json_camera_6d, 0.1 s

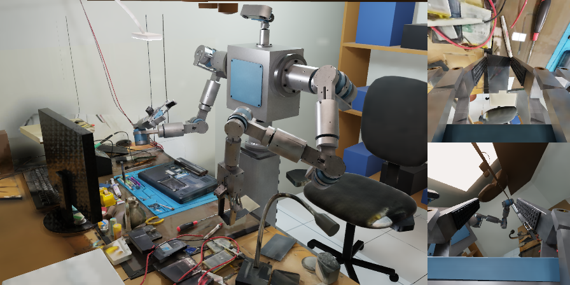R -177 -130 1553, 50 -14 -86, -49 77 -41, 75. L 44 255 1339, -5 83 55, -63 -45 63, 49. Camera 773, 0 -94 -34
{"right": {"position": [-0.177, -0.130, 1.553], "rotation": [-0.714, -0.628, -0.311, -0.493, 0.765, -0.414], "gripper": 0.075}, "left": {"position": [0.044, 0.255, 1.339], "rotation": [-0.775, 0.318, -0.546, -0.630, -0.455, 0.630], "gripper": 0.049}}

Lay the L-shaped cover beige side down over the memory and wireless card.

{"right": {"position": [-0.217, -0.136, 1.572], "rotation": [-0.754, -0.635, -0.168, -0.539, 0.744, -0.395], "gripper": 0.076}, "left": {"position": [0.045, 0.255, 1.341], "rotation": [-0.777, 0.319, -0.543, -0.628, -0.454, 0.632], "gripper": 0.043}}
